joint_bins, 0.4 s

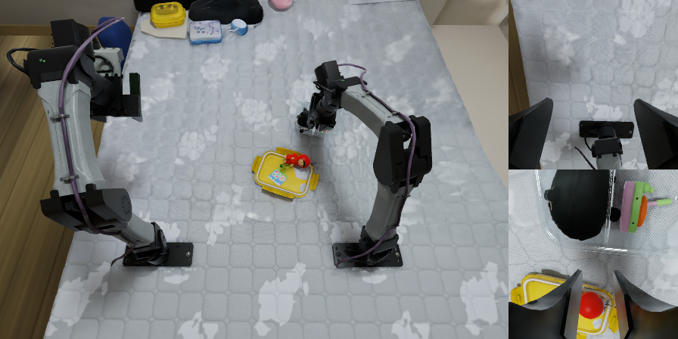R joints 17 112 90 -46 4 27, 413 -181 96, 39 4 -92, -17 -98 -12, 33. L joints 12 88 112 -88 4 10, 279 362 313, 46 2 -89, 2 -100 -1, 87. Camera -169 36 889, 46 -1 -89, 0 -100 1

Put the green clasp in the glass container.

156 109 101 136 150 148 113 128 128 128 128 128 128 255
